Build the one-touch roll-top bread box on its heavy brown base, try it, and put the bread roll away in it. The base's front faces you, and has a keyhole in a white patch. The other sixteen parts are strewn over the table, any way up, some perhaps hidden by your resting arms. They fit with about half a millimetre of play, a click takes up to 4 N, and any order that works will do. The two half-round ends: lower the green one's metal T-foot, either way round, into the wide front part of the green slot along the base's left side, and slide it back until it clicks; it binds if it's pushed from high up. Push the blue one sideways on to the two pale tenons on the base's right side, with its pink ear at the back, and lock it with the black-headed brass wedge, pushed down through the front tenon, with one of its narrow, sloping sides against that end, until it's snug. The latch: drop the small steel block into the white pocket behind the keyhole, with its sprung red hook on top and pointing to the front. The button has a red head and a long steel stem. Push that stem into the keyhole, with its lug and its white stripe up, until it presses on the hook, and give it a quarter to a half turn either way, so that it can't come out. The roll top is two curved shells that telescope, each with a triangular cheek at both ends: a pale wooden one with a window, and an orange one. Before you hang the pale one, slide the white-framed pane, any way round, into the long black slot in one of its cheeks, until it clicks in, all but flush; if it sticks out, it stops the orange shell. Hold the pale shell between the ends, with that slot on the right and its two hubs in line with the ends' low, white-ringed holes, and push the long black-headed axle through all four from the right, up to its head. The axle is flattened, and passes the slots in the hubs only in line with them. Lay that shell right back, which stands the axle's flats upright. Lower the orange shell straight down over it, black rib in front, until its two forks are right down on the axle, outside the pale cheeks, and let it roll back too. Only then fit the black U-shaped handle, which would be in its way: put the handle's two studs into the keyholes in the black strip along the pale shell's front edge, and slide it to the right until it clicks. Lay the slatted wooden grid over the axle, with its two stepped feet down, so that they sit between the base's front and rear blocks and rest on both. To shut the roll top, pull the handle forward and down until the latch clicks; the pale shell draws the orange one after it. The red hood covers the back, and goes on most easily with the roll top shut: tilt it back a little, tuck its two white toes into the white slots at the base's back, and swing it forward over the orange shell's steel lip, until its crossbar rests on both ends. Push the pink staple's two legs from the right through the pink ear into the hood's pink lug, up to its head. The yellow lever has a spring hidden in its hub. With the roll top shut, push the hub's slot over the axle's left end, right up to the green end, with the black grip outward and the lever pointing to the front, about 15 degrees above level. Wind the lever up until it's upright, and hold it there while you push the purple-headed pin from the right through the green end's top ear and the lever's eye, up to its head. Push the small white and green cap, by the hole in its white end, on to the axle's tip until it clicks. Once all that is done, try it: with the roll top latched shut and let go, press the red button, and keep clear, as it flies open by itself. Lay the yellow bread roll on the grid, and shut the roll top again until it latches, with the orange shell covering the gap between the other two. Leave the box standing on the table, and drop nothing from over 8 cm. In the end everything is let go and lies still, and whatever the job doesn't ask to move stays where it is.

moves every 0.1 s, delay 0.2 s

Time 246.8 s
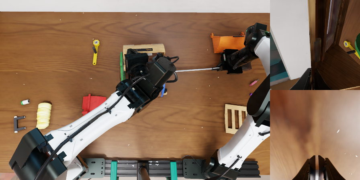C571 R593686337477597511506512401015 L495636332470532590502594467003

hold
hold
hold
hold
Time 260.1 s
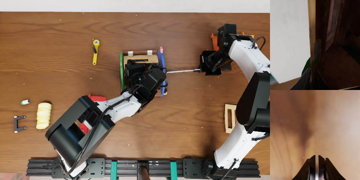C571 R571687336481598511507512401016 L494668339467531589500594467003

R469505493496503507490
R472504494496502507490
R473504495497502506490
R471503495497502506490
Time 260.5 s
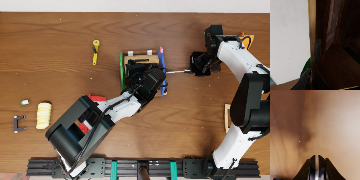C571 R562688335479597509507511401016 L494668339468532589502594467003

R471503495497501506490
R472503495497502506490
R473503496497502506490
R474503495498502505490
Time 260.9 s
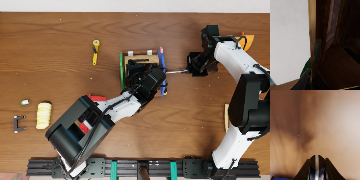C571 R559688335479597509507510401016 L494668339469533589502594467003

R477502496498502505490
R481502496497502505490
R484502496497502505490
R485502497498502505490
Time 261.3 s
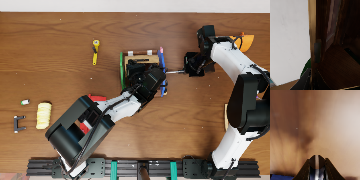C571 R556688335478597509507511401016 L494668339469533589502594466003

R485502497498502505490
R485502496497502505490
R486501497498501504490
R489501498498501504490
R491501498499500504490
